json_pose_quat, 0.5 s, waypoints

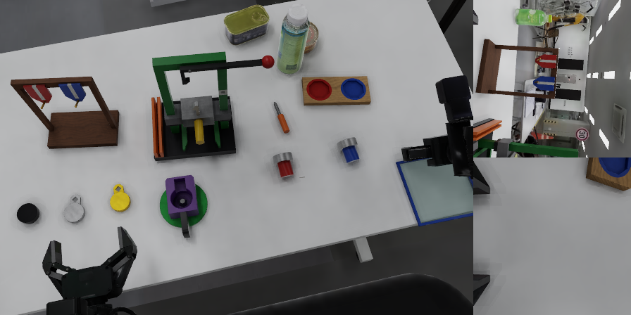R 468 -423 5, 39 2 -92, 4 -100 -1, 83. L 375 249 127, 100 4 3, 3 -100 8, 107. Camera 136 32 900, 39 -6 -92, -16 -99 0
{"right": {"position": [0.468, -0.423, 0.005], "rotation": [0.007, -0.979, -0.019, -0.202], "gripper": 0.083}, "left": {"position": [0.375, 0.249, 0.127], "rotation": [0.015, 0.697, 0.040, 0.716], "gripper": 0.107}}

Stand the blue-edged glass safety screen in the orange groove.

{"right": {"position": [0.445, -0.423, 0.003], "rotation": [0.006, -0.980, -0.018, -0.196], "gripper": 0.082}}
